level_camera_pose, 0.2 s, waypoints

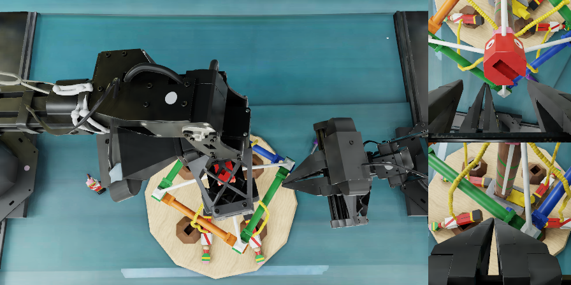R 121 581 104, -74 67 -6, -10 -2 99, 0. L 18 484 107, 10 99 -1, -20 3 98, 59. Camera 775, 1 96 28, 100 -1 0
R530645276426567494490498599000 L504621277510599499480503598059

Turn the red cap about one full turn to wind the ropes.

R529648280428569490487501599000 L504621277510599499479504598060
